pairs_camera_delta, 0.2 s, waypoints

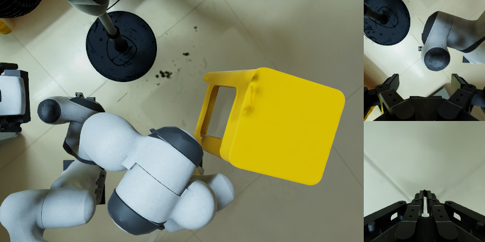R -411 -55 969, -11 -8 99, -3 100 8, 6. L -371 -52 540, -12 -7 99, 1 100 7, 85. Camera 1033, 12 8 -99

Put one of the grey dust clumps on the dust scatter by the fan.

R: position x=+21 y=-2 z=-31 rotation rx=+0.1 ry=+0.4 rz=-0.9 grip=-5 | L: position x=+0 y=+0 z=+0
